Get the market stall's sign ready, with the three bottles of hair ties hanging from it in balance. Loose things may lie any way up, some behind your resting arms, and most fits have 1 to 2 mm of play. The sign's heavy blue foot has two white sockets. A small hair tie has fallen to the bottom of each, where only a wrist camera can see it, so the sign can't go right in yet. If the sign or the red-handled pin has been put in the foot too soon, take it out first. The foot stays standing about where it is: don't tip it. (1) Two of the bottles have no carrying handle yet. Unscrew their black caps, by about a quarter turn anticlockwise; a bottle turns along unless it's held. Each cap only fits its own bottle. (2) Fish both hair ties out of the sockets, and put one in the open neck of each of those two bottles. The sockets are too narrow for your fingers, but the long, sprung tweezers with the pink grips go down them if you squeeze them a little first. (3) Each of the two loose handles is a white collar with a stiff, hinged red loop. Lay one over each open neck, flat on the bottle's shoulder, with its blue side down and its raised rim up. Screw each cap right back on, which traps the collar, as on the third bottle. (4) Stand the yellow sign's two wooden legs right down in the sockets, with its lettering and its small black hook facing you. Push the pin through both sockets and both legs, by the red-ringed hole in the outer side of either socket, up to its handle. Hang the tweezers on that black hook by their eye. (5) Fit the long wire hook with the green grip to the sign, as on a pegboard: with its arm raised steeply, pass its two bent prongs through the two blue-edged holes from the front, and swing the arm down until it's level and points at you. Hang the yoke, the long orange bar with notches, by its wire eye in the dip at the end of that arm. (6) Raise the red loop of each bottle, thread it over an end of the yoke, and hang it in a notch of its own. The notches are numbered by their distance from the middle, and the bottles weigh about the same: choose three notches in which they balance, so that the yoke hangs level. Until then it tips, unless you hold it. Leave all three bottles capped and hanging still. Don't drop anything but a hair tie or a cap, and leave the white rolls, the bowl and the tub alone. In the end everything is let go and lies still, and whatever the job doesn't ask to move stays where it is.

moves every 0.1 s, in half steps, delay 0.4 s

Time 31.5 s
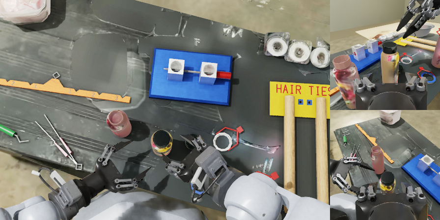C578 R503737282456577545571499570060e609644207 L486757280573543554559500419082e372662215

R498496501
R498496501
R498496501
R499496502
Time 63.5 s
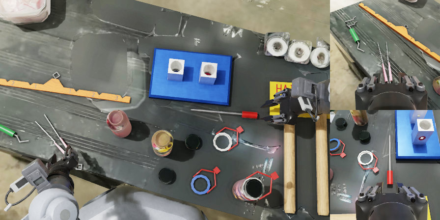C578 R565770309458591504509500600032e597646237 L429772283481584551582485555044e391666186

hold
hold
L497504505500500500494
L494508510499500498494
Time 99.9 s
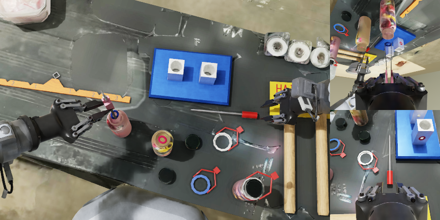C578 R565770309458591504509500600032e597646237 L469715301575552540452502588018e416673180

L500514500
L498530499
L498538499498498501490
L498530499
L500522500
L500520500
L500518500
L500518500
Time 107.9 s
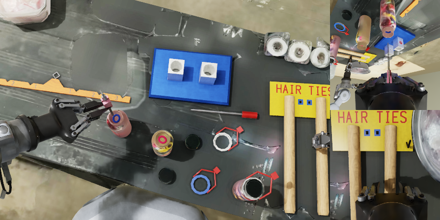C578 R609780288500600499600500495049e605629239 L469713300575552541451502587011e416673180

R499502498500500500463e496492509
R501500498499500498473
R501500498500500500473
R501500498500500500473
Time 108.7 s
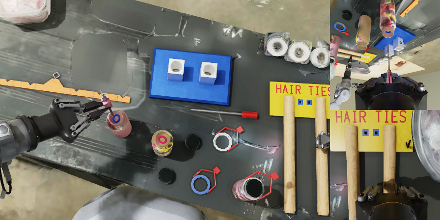C578 R609782288500600499600500495029e604629241 L469713300575552541451502587011e416673180

hold
hold
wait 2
R489486499
R479470500
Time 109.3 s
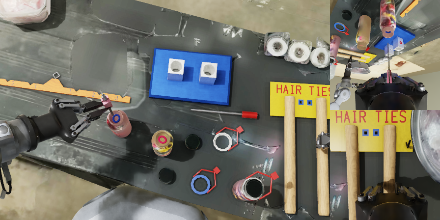C578 R610782288500600499600500495029e604629241 L469713300575552541451502587011e416673180

R463452508501494502490
R454442515501488502490
R451430518501486502490e513436509
R453422519501488502490e511430509
R464410527502492501490
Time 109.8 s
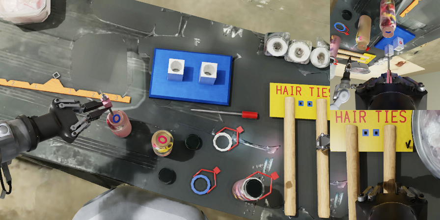C578 R609779286501600499600499495029e605627240 L469713300575552541451502587011e416673180

R471404529
R483440521
R489478513e496482509
R494498502e495492512
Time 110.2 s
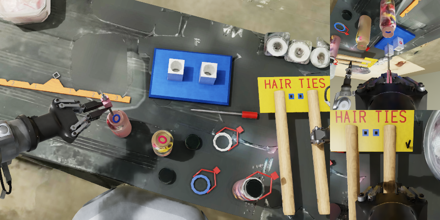C578 R600764290501600499600499503029e608614241 L469713300575552541451502587011e416673180

R497498503
R496498507
R495498505
R495498505
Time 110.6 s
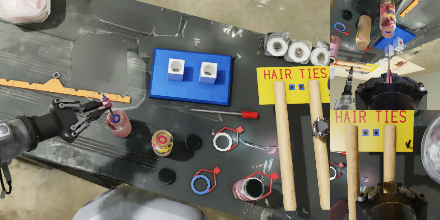C578 R598755292500600500600500503029e610607239 L469713300575552541451502587011e416673180

R497498505
R497498505
R497498505
R495498505
R497498505
R497498505
R497498505
R497498505
R497498505
R499498504
R499498502
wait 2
R502454514502502499490
R505408526504502501490
R506384538508500500490
R505386534508500500490e509424473
R496388532509500502490e502418479
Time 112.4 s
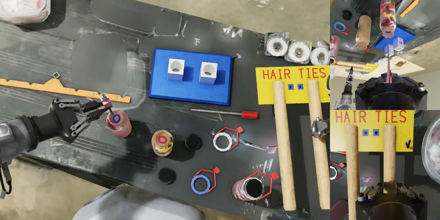C578 R597753292500600499600500504029e610605239 L469713300575552541451502587011e416673180

R501388533510500499490
R480410534520500499490
R457432539531500500490e506452461
R434460533535500501490e504470470
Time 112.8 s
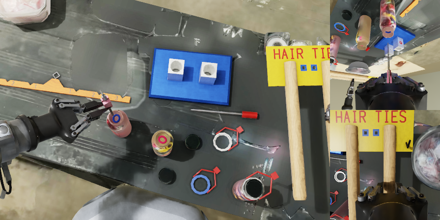C578 R598731299500600505600500503029e613593233 L469713300575552541451502587011e416673180

R435478528537500498490
R433494519535502501490
R429496520535502501490
R428494524535500501490
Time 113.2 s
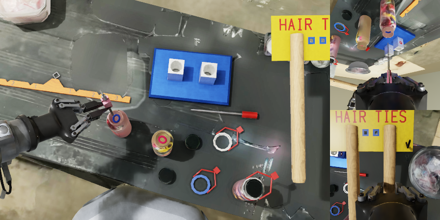C578 R594714308501597523600498501029e614583226 L469713300575552541451502587011e416673180

R428494524535500501490
R432496523535500501490
R428498524535500501490e499554525
R428498524535500501490e493562535
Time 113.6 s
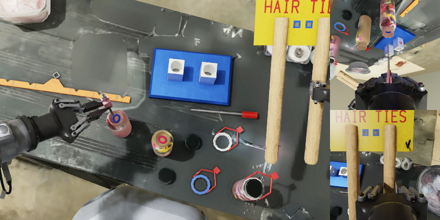C578 R581711315504587549600496499029e616585223 L469713300575552541451502587011e416673180

R430498524536502503490
R428496526535500501490
R430498525535500501490
R435498528537502500490e470592543
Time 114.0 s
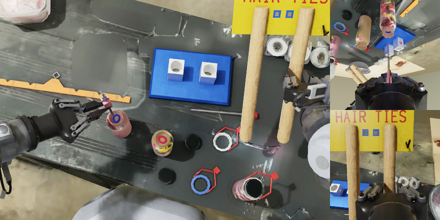C578 R569709321505570571600496497029e615594228 L469713300575552541451502587011e416673180

R439500527535502499490e471606529
R439500527535504501490
R438496532537502500490
R440500529535502499490e455612504
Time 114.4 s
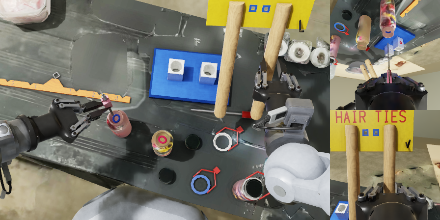C578 R555707327506548588600497495029e610607239 L469713300575552541451502587011e416673180

R451502526531502500490e463612479
R472506518521504500490
R479514514515504500490
R480516512510502499490e479560475
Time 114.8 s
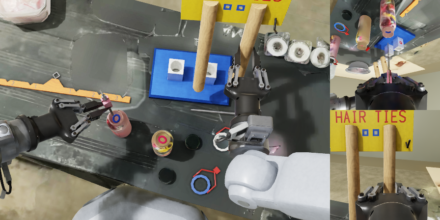C578 R542705333507522597600498493029e601626246 L469713300575552541451502587011e416673180

R481520505508500500490e486560463
R495518504506502500490
R493514506
R489508505504502501490e488538470
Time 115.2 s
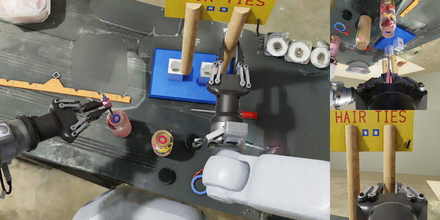C578 R534706337508508599600499492029e595642244 L469713300575552541451502587011e416673180

R489506505506502500490e489546460
R494514502
R495510504504502499490
R493502504e493520481
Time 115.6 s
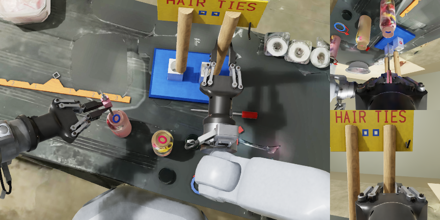C578 R532709337508504600600499492029e592650240 L469713300575552541451502587011e416673180

Re499516480
R506500498
hold
hold
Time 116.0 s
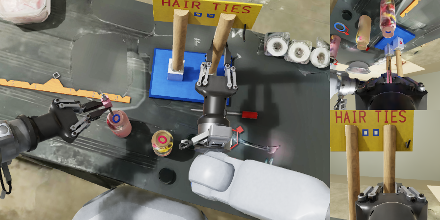C578 R530711338509502600600499491029e590656236 L469713300575552541451502587011e416673180

hold
hold
hold
hold
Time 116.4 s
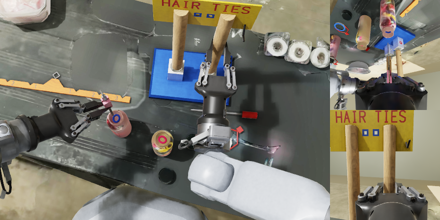C578 R530712338510501600600499490029e589658234 L469713300575552541451502587011e416673180

R499504502
R499508502
R499510502501500502490e494518479
R499512502e494522471
R504516501
R504516501
R499512502
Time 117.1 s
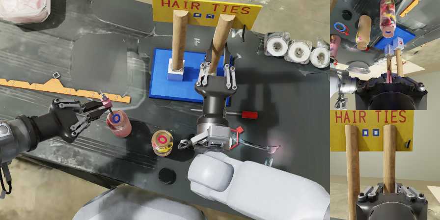C578 R530712338509501600600499491029e589659233 L469713300575552541451502587011e416673180

R496512501e491518475
R498514501e491522469
R504516499
R502514501
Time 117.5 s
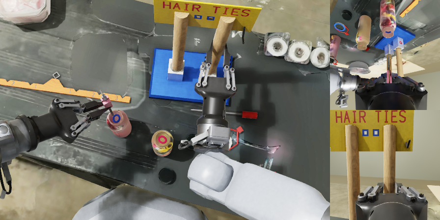C578 R530715338510501600600499490029e588662229 L469713300575552541451502587011e416673180

R500514500
R500514500e490516478
R498514501e488520472
R502516499
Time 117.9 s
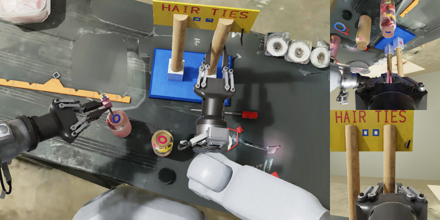C578 R530717338510501600600500490029e586665226 L469713300575552541451502587011e416673180

R500514500
R500514500
R498514501e488516480
R498512501e487518477
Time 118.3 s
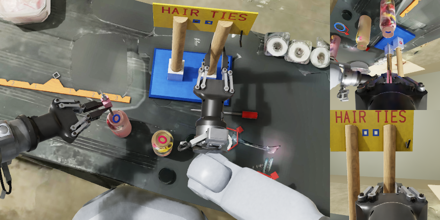C578 R530720338510501600600500490029e584667223 L469713300575552541451502587011e416673180

R502514499
R500516500
R500514500
R500514500e486514481
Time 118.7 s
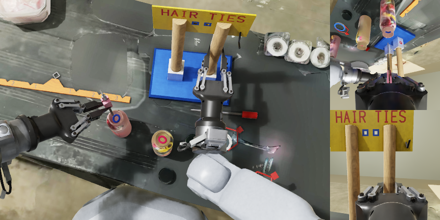C578 R530722338509501600600499491029e583669221 L469713300575552541451502587011e416673180

R498516501e485518475
R502516499
R500514500
R500514500
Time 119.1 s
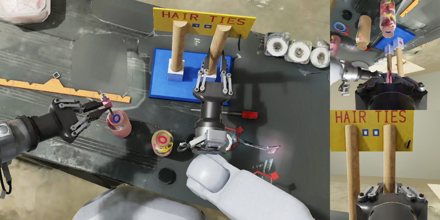C578 R530725338509501600600499491029e581671219 L469713300575552541451502587011e416673180

R500514500e487512483
R500514500e484514480
R502516499
R500514500
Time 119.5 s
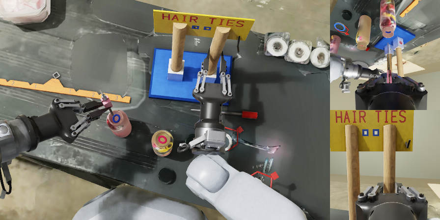C578 R530727338510501600600500490029e578674217 L469713300575552541451502587011e416673180

R500514500
R500516500e483512484
R500514500e482514478
R499518498
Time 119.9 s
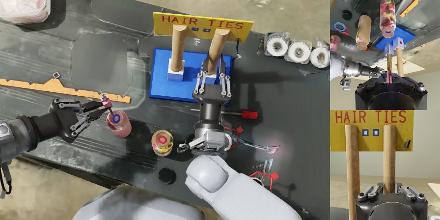C578 R530730338510501600600500490029e576675215 L469713300575552541451502587011e416673180

R500500500500500500490
hold
hold
hold
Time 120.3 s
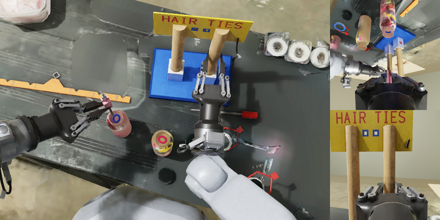C578 R530731339510500600600500490029e573677212 L469713300575552541451502587011e416673180

hold
R500502500500500500531
R500502500500500500531
R500502500500500500527
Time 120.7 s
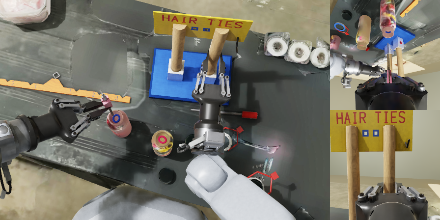C578 R530731339510500600600500490029e573678212 L469713300575552541451502587011e416673180

R500502500500500500509
hold
hold
hold
hold
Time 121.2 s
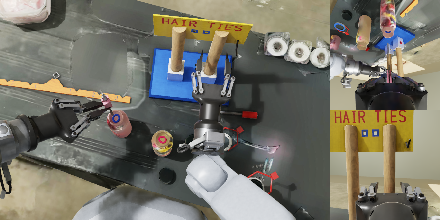C578 R530731339510500600600500490058e573678212 L469713300575552541451502587011e416673180

hold
R499502498
R495502468
R494502440e503506443
R491506422e505506426
R498506449
R506504455490490494495
R514502444484480488495
R524506452481476483491e578448453
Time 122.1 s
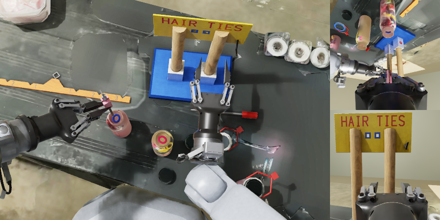C578 R529731331509499600600500491058e575678206 L469713300575552541451502587011e416673180

R515504473479474485494e568448469
R525500491481476484492
R526502495481474483495
R522508496481474483494
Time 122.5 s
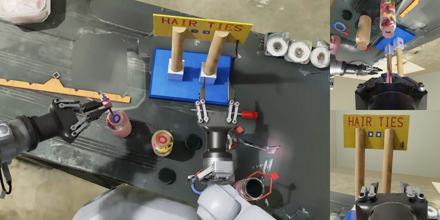C578 R531733321500507600600493501054e583673198 L469713300575552541451502587011e416673180

R523512494481474483500
R523518494481474483500
R526520495481474483500
R526524495479474483500
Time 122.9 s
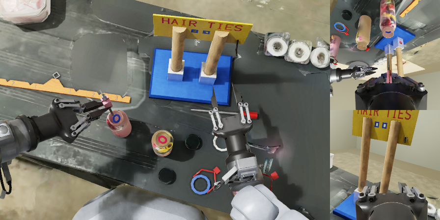C578 R535735318483524596596482521045e596662195 L469713300575552541451502587011e416673180

R528526494479474483500
R530530496481476483500
R532534495481476483500
R532534495480474481500
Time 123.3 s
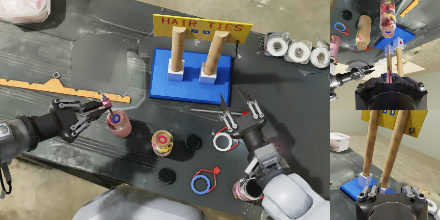C578 R539739317470538588588476540042e604653197 L469713300575552541451502587011e416673180

R534534497480476481500
R534532497480476481500e503492524
R531534493480474481500e500496529
R531530500481476483500
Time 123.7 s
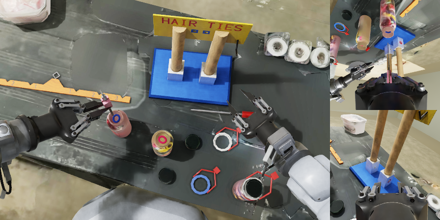C578 R543747315459557571573474563042e608646201 L469713300575552541451502587011e416673180

R534532501481476483500
R532534497481476483500
R532536497480476481500
R532536495480476481500
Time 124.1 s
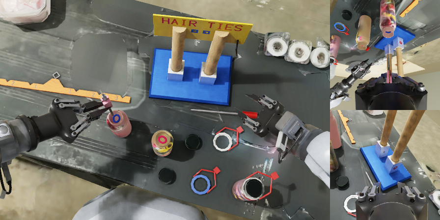C578 R549754313456572553556476579042e609644208 L469713300575552541451502587011e416673180

R531534498481476483500
R532532497481478483500
R527526499484480486500
R520520499489484489500
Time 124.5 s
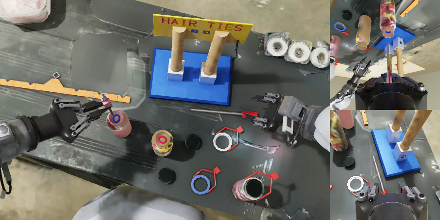C578 R554761312457584533537483591042e607644218 L469713300575552541451502587011e416673180

R516514500494492493500
R512512499495494495500
R513512496492492494500
R510512497492492494500
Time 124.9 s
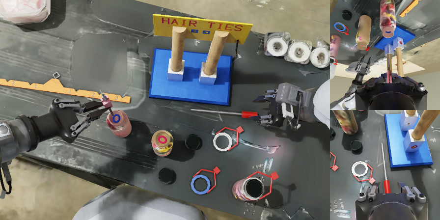C578 R558766311462591517522491597042e603644229 L469713300575552541451502587011e416673180

R512512499494492493500
R512512497493492491500
R510510499494492493500
R504506501497496497500
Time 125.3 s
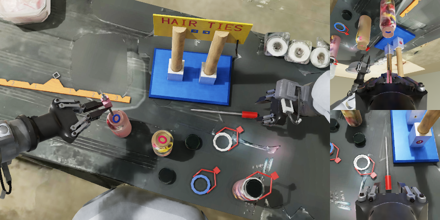C578 R561769310466594508514496599042e600644234 L469713300575552541451502587011e416673180

R506502498
R503502497
R504500499
hold
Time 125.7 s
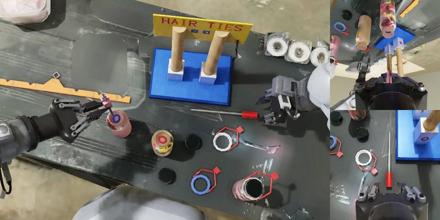C578 R562771310470595503508500600042e597645238 L469713300575552541451502587011e416673180

hold
R499506498
R498512499499502496500
R496514499
R493514498499500498493
R498516499499500496493
R497514497499500496495
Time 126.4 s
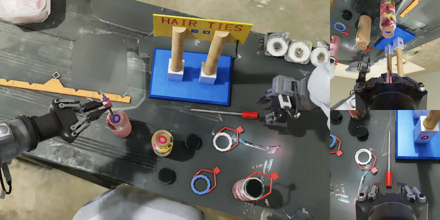C578 R563772310471596503509500600042e597645239 L469713300575552541451502587011e416673180

R493514498
R495516497499502498500
R495514497
R497514497
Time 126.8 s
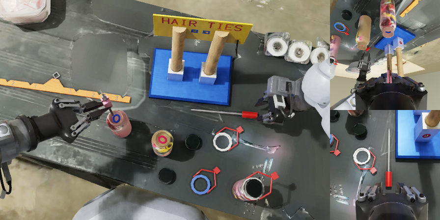C578 R562774310473596502509500600036e595646240 L469713300575552541451502587011e416673180

R499516498
R497516497499500498500
R495514497
R495516497
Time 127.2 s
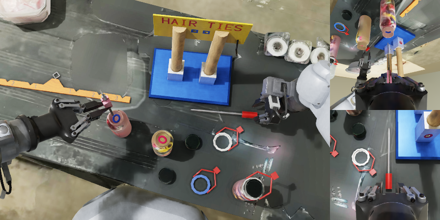C578 R561777310474596503509500600036e594647241 L469713300575552541451502587011e416673180

R497514497
R499514496
R499514498
R499514496
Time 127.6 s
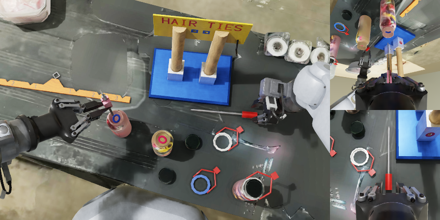C578 R560779311475597503509500600036e592649241 L469713300575552541451502587011e416673180

R499514496
R499512498
R499512498
R499512498
